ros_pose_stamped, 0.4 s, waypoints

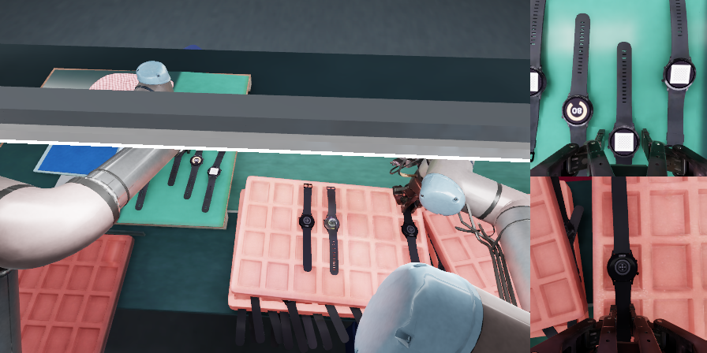R 540 -436 118, 0 -1 -100, 8 100 -1, 18. L 750 256 69, 0 0 -100, 5 100 0, 52. Camera 118 -58 899, 54 3 -84, 5 -100 0
right_pose: {position: {x: 0.5398, y: -0.4359, z: 0.1175}, orientation: {x: -0.041, y: -0.999, z: 0.003, w: 0.001}}
right_gripper: {position: 0.0184}
left_pose: {position: {x: 0.7502, y: 0.2561, z: 0.0687}, orientation: {x: -0.025, y: -1.000, z: 0.001, w: 0.002}}
left_gripper: {position: 0.0524}

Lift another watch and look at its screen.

right_pose: {position: {x: 0.5407, y: -0.4251, z: 0.2019}, orientation: {x: -0.037, y: -0.999, z: -0.022, w: 0.005}}
right_gripper: {position: 0.0000}
left_pose: {position: {x: 0.7312, y: 0.2320, z: 0.1371}, orientation: {x: -0.013, y: -0.998, z: 0.059, w: -0.006}}
left_gripper: {position: 0.0528}
